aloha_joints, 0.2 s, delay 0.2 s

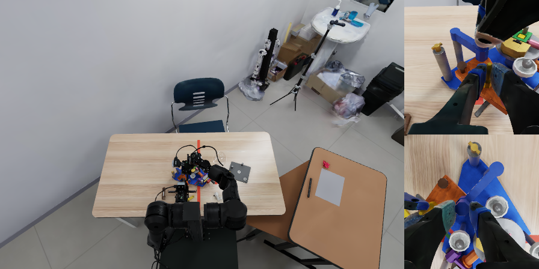R joints 58 -1 -74 46 45 42 -49, 324 97 122, -2 44 -90, 100 -1 -2, 13. L joints 19 -9 27 85 -12 25 -17, 279 91 111, 97 -1 -24, -1 -100 0, 6. Camera -172 -30 1359, 53 0 -85, -1 -100 -1
[0.336, -0.149, 0.473, 1.486, -0.202, 0.434, -0.300, 0.06, 1.006, -0.020, -1.283, 0.807, 0.781, 0.736, -0.854, 0.14]

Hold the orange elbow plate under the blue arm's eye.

[0.345, -0.156, 0.472, 1.505, -0.203, 0.435, -0.288, 0.00, 1.001, -0.025, -1.285, 0.800, 0.773, 0.727, -0.847, 0.00]
